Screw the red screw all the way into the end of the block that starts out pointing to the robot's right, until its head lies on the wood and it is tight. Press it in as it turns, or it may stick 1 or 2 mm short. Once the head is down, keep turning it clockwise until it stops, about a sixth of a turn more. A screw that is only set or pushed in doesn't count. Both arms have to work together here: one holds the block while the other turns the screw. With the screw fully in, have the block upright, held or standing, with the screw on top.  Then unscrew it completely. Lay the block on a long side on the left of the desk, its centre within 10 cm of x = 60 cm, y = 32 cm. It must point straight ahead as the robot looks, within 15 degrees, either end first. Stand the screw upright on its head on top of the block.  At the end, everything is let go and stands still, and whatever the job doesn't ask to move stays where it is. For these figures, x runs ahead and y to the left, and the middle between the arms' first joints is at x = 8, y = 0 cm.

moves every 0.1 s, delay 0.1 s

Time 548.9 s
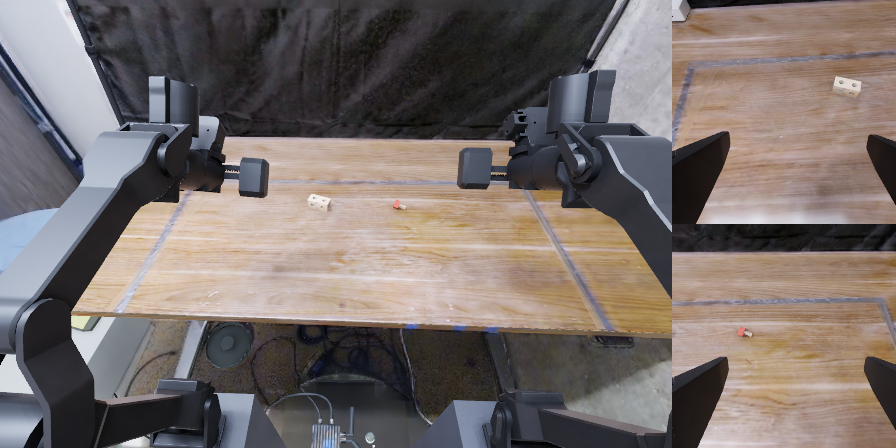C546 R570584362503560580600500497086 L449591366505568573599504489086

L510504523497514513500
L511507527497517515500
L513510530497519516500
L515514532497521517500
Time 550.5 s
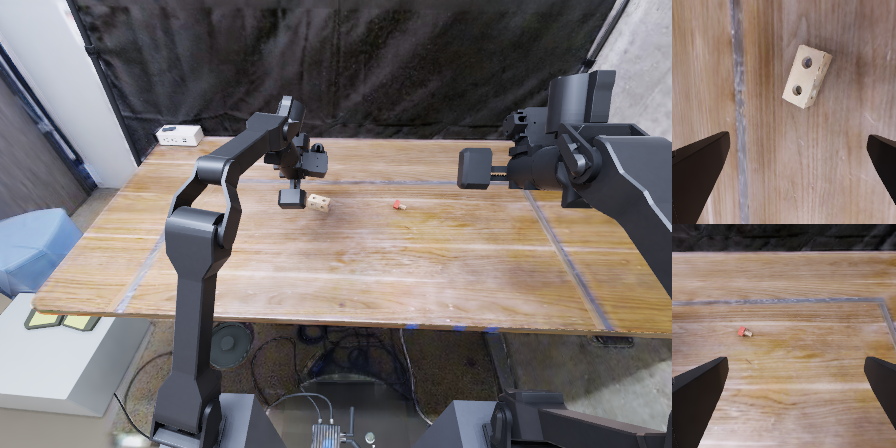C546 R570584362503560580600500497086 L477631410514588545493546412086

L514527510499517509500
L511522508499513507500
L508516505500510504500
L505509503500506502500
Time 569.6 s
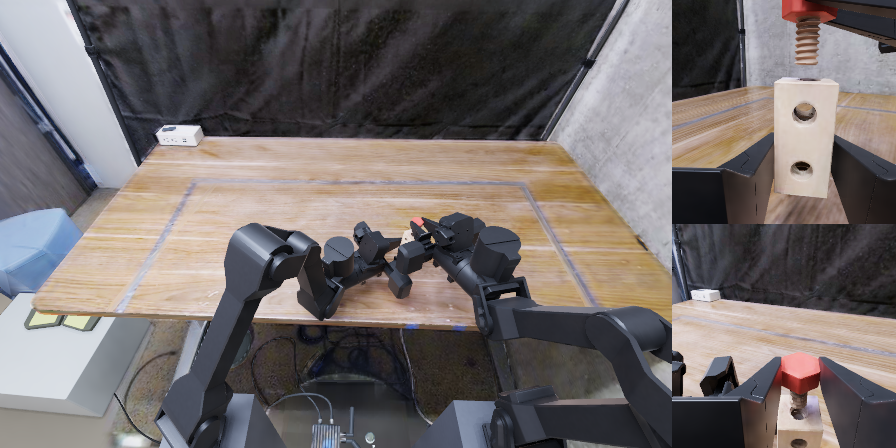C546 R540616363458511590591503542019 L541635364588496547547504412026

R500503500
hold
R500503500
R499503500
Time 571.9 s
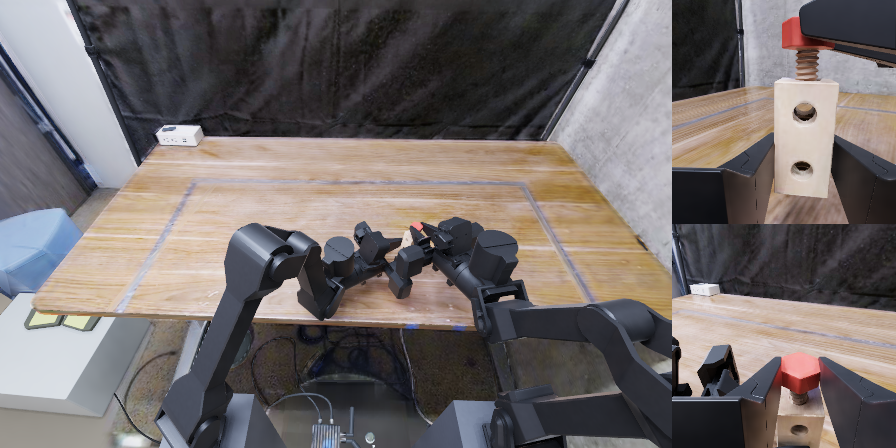C546 R540619363458512590591503542019 L542635364588495547547504412026

R499499500
R500499498
R500500499
R499500501
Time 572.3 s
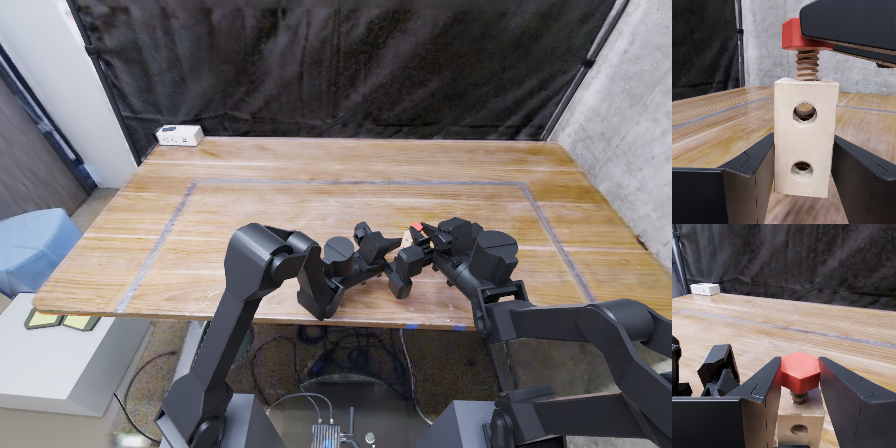C546 R540619363458512590591503542019 L542635364588496547547504412026

hold
hold
hold
hold
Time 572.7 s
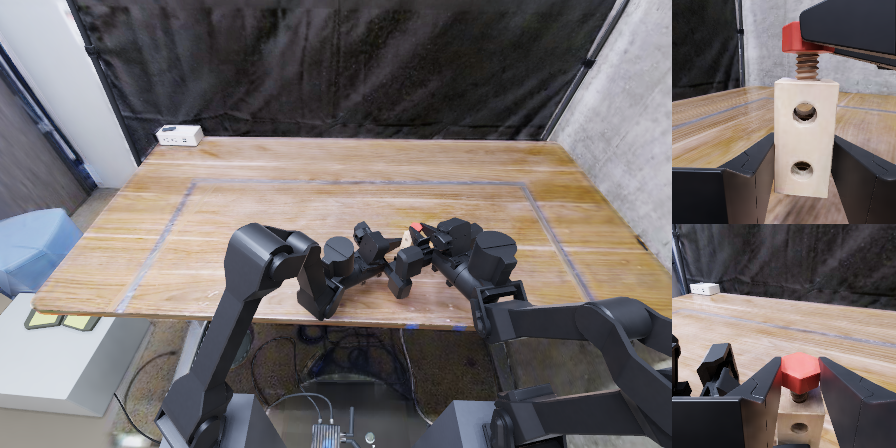C546 R540619363458512590591503542019 L541635364588496547547504412026

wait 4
R500501500
R500503500
R500502500500500500526
R500502500500500500526
R500501500500500500523
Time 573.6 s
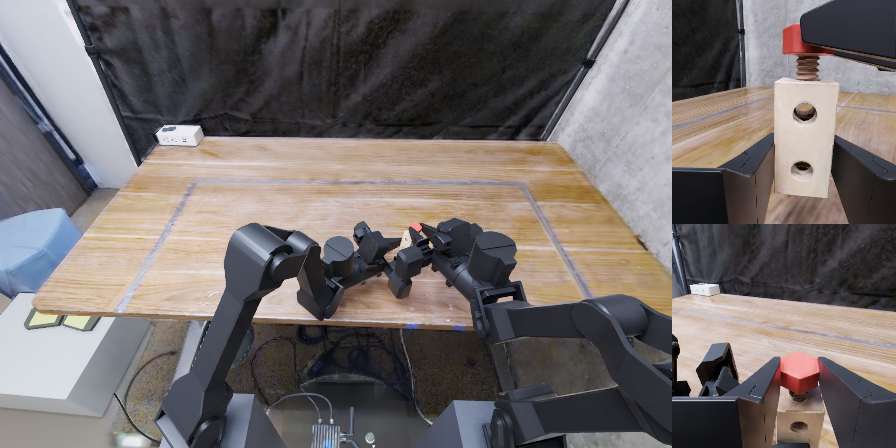C546 R540620363458512590591503542031 L541635364588496547547504412026

hold
hold
hold
hold
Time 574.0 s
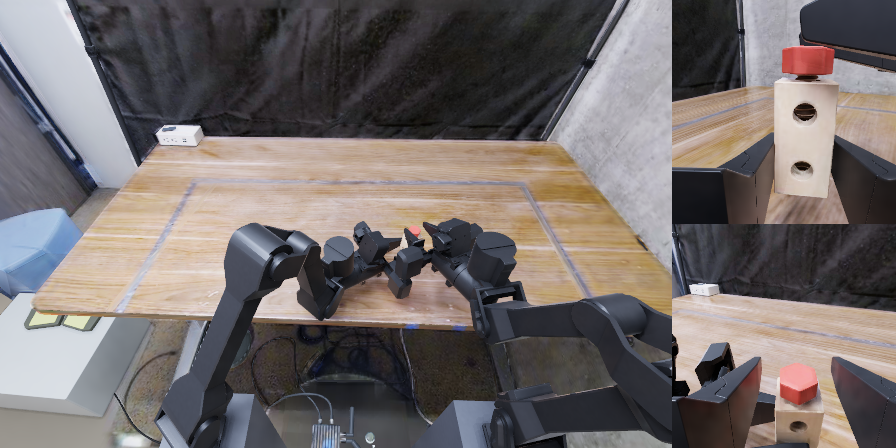C546 R540620363458512590591503542044 L541635364588496547547504412026

hold
R500501500493500497500
R500500500485500494500
R500500500483500490500
R501500500484500488500
R500499500486498487500
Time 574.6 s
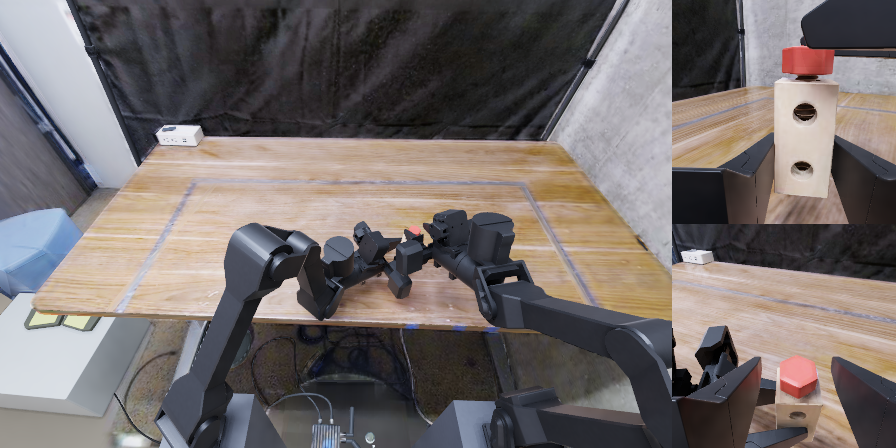C546 R540620363461532586591502541044 L541635364588496547547504412026

R501499500486497487500
R501500500487496486500
R500499500488495485500
R500500500489494485500
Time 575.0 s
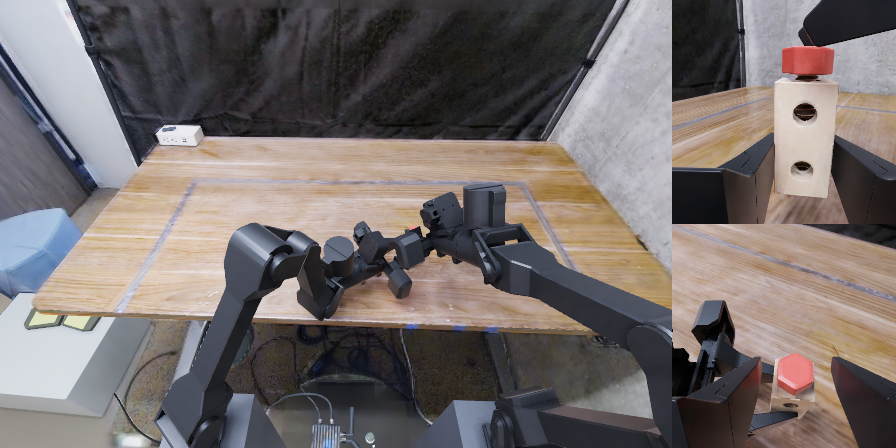C546 R540620362465555576588493546044 L541635364588496547547504412026

R501500500489493486500
R500500500489491486500
R501500499490491486500
R501501499490490486500
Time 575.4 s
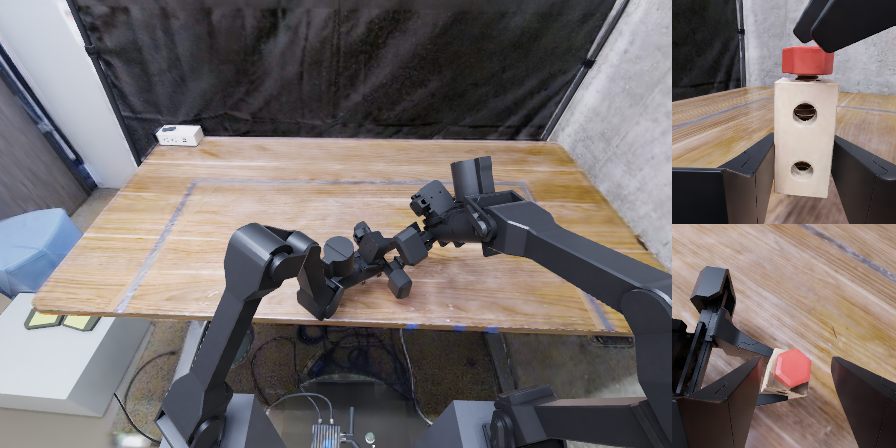C546 R541620362470572563580484557044 L541635364588496547547504412026

R501501500491490486500
R500500500491489487500
R500500500491488488500
R501500500490487488500
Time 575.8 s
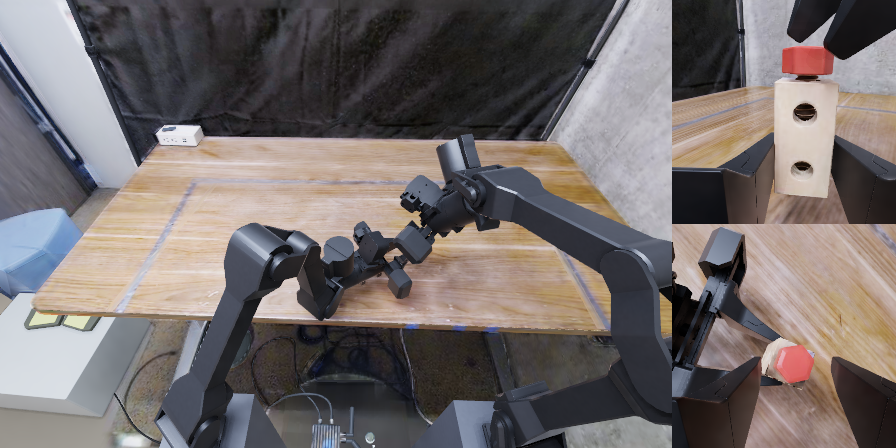C546 R541621362476584548567478571044 L541635364588496547547504412026

R500501500490487488500
R500501500491486489500
R500502499491486490500
R501501499491485491500
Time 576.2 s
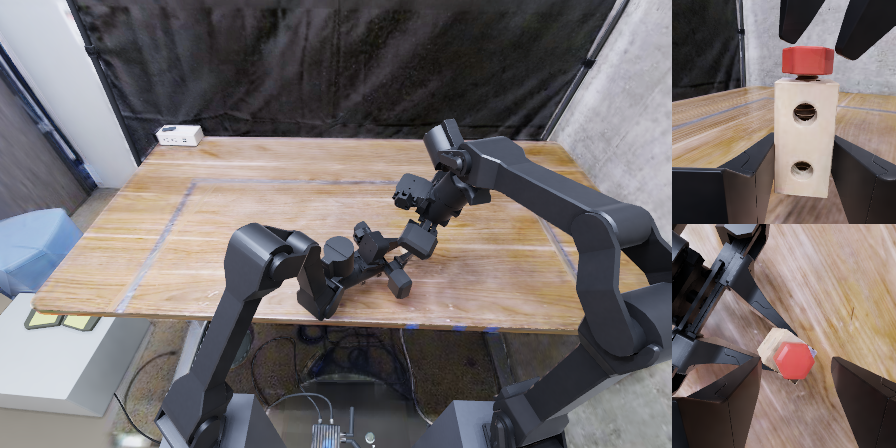C546 R541621362483593532549480585044 L541635364588496547547504412026

R501501500491485491500
R500500500492484491500
R500500500491485492500
R500500500491484493500
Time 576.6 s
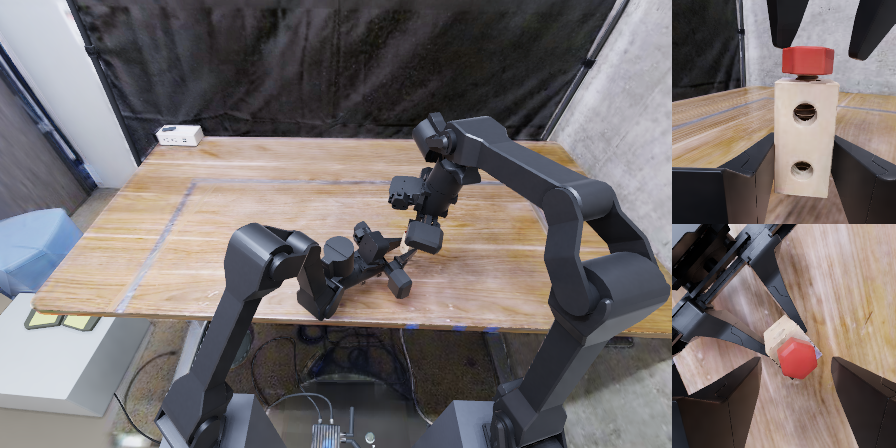C546 R541622362489598517527486595044 L541635364588496547547504412026

R501500500491484493500
R500500500495490496500
R500500500498497499500
hold
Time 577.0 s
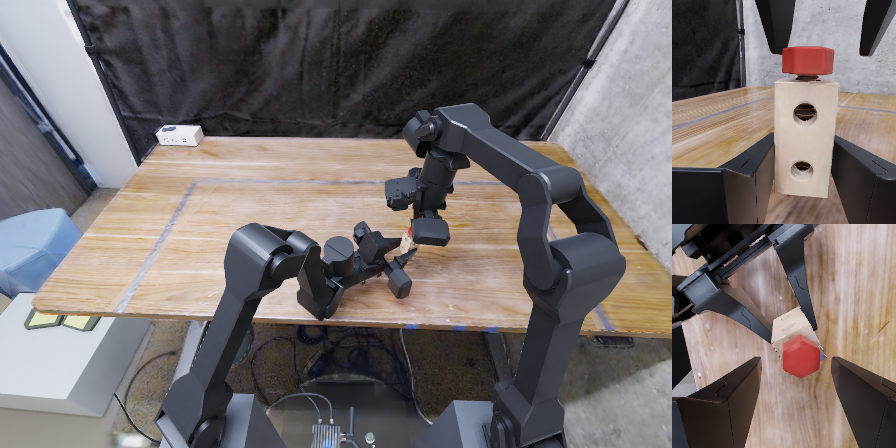C546 R541622361495600506509495599044 L541635364588496547547504412026

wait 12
R498501500500498500500
R497502501
R498504501499497500500
R499503501
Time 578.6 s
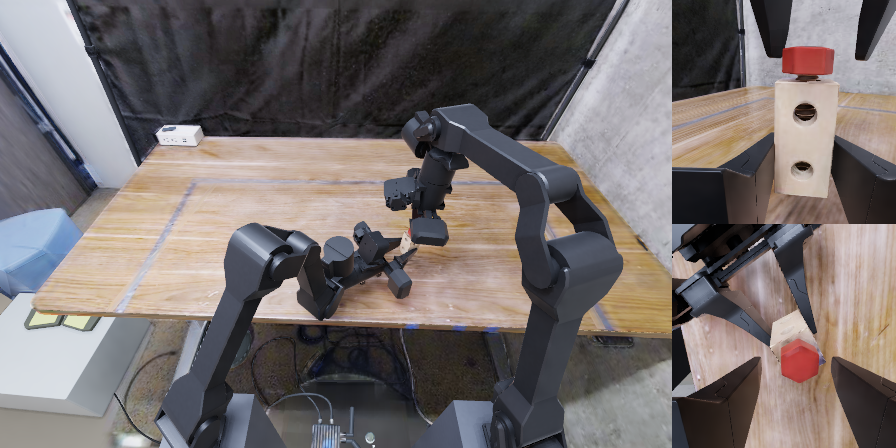C546 R541623362494600505509495600044 L541635364588496547547504412026

R499501501500498500460
R500500500500499500460
R500500500500500500471
R499500500500500500482
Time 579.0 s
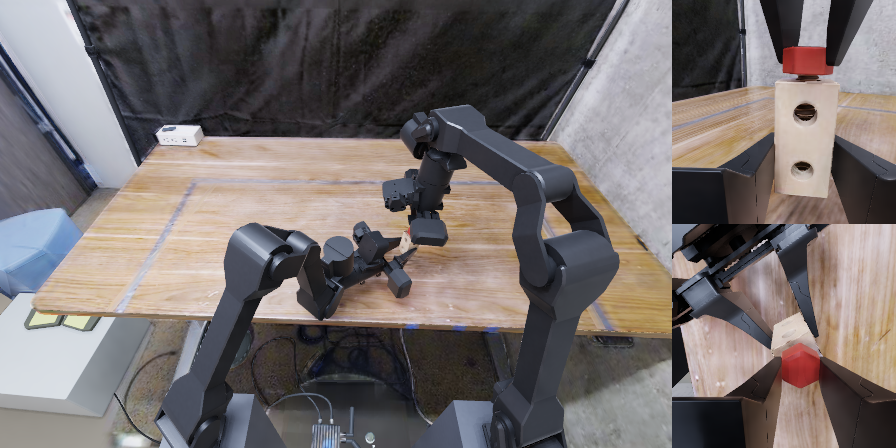C546 R540623362494600504506496600018 L541635364588496548548504412026

R500500500500500500482
R500500501500500500482
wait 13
R500501500500503500490
R500506500500507500490
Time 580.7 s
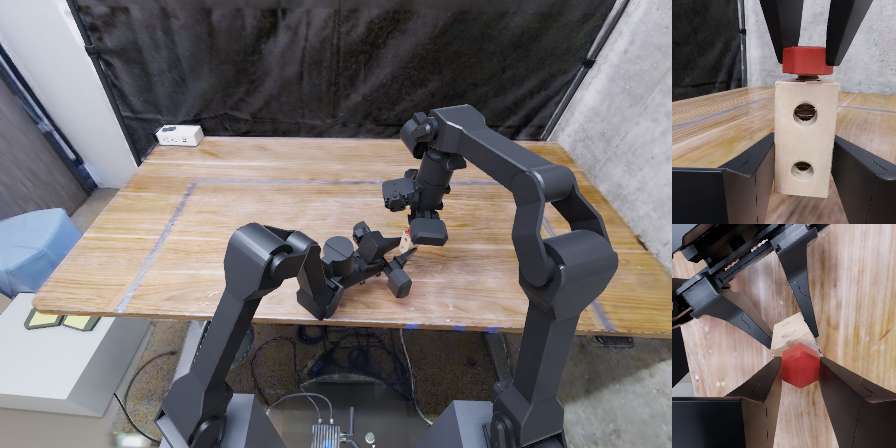C546 R540623362494600504507496600018 L541635364588496548548504412026

R500506500500506500490
R499504500499518501490
R500502499498532502490
R500502499497540503490 L501498500
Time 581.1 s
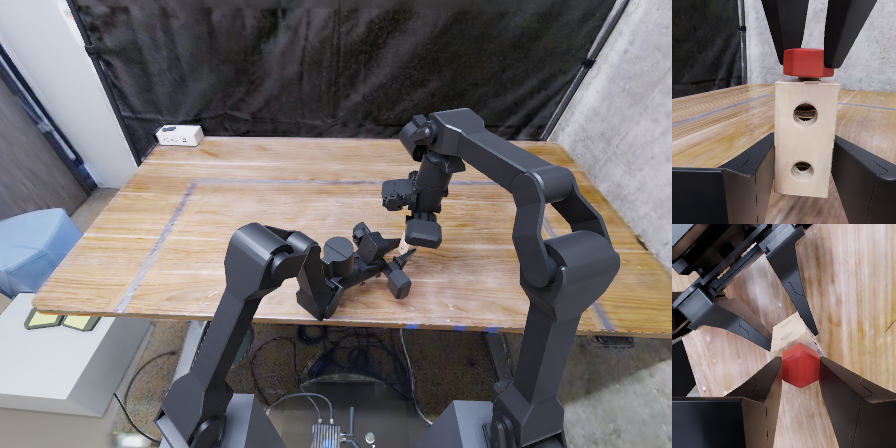C546 R540625362494600505525497597018 L541636364588497548548504412026

R500502500497540503490
R500502500497538502490
R500501500497538502490
R500502500497538502490
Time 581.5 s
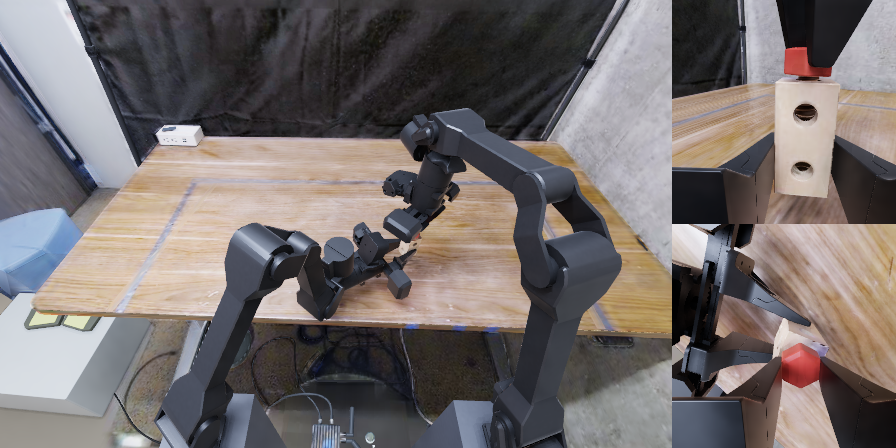C546 R540625362493600505573501569018 L541636364588497548548504412026

R500502499497537502490
R500502499497537502490
R500503500497537502490
R500502499497537502490
